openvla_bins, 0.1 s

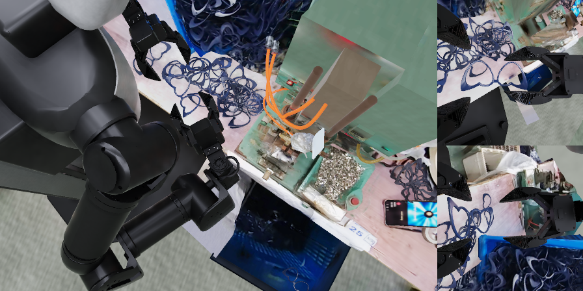R -84 -124 1079, -38 -74 55, 89 -45 1, 65. L -119 -197 1077, 39 57 72, -87 49 8, 80. Camera 1204, 0 -19 -98

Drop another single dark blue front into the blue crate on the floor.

128 128 128 128 128 128 138 128 138 125 116 127 120 222
